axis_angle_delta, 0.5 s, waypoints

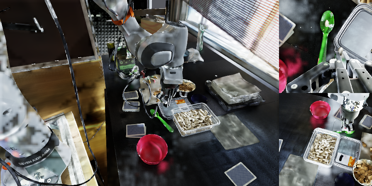R 510 -39 97, -3 0 -100, 98 20 -3, 8. Camera 164 -395 579, 38 66 -65, 85 -53 -3

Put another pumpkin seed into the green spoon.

position: -2.7 2.1 -4.1; rotation: 0.01 -0.22 -0.97 6.6; gripper: 0.8
